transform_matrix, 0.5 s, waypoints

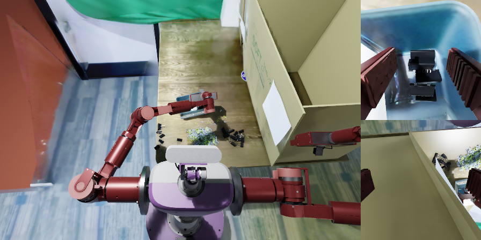R 186 -472 443, 31 5 -95, -2 100 5, 92. L 667 -98 81, 54 2 -84, 10 -99 4, 47. Camera -181 38 1262, 50 0 -87, 0 -100 0
right matrix: -0.949 -0.024 0.314 0.186 -0.007 0.999 0.054 -0.472 -0.315 0.049 -0.948 0.443; gripper: 0.092
left matrix: 0.837 0.103 0.537 0.667 0.110 -0.994 0.019 -0.098 0.535 0.043 -0.844 0.081; gripper: 0.047

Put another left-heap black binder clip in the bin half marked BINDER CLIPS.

left matrix: 0.922 -0.026 0.386 0.620 -0.020 -1.000 -0.020 -0.073 0.386 0.011 -0.922 0.161; gripper: 0.046
